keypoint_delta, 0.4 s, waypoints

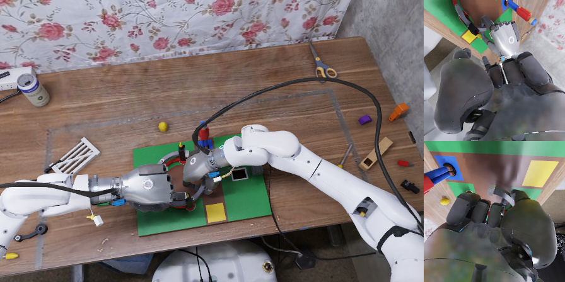R -31 966 325, 20 98 -7, 87 -21 -45, 10, tips -63 -155 222, -61 -174 224, -24 -140 128, -9 -151 127, 10 -155 115. L -100 830 252, 22 95 23, 84 -30 44, 32, tips -68 152 208, -67 193 209, -31 151 116, -11 156 108, 6 158 101. Camera 1037, 0 89 45, 100 0 0

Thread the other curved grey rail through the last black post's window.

R500499499503498497494501501t500500500 L500500499503499504496502500t500501500i501498500r500500500l500500500
